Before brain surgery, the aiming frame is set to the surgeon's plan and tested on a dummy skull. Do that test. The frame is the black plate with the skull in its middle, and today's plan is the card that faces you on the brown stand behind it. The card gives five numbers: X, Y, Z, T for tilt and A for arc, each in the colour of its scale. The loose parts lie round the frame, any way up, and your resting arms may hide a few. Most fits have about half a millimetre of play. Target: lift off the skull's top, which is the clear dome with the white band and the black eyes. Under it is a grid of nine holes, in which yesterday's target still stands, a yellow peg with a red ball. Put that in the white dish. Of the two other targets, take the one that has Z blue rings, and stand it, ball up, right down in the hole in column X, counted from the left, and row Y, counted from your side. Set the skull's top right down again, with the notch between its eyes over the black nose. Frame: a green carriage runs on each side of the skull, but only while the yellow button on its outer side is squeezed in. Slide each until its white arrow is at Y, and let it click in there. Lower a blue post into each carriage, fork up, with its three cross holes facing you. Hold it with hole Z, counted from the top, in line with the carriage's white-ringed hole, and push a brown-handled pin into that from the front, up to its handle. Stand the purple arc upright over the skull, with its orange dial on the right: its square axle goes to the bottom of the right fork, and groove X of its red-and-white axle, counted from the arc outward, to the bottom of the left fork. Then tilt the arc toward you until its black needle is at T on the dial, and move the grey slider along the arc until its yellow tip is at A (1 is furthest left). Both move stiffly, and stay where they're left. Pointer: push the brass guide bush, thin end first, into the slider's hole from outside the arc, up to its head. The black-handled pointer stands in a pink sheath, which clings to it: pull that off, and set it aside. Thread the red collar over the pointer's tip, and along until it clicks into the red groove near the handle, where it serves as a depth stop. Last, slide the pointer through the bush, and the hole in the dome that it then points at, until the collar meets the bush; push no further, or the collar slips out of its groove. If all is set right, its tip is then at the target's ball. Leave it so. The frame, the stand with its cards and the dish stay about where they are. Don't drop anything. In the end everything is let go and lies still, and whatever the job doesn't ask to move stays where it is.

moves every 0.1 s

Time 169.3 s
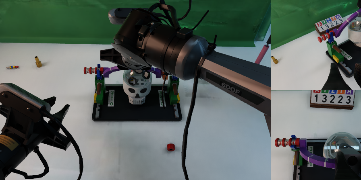C548 R502597356499577564600501501022 L463599327531531590588525460025

R497504489519500501490
R501503492516498503490
R504503494512496506490
R506501497507492509490
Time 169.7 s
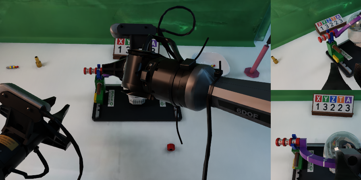C548 R503598353494564577600504504022 L463599327531531590588525460025

R508501499504489511490
R509500500502489512490
R508500500501489511490
R506500500501491509490
